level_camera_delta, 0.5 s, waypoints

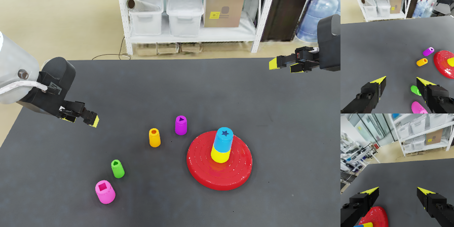R 289 403 513, -52 66 53, 85 40 34, 85. L -219 445 378, 29 91 28, 91 -18 -37, 66. Camera 592, -2 75 66, 100 2 0

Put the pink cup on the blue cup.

L546554373470523538500
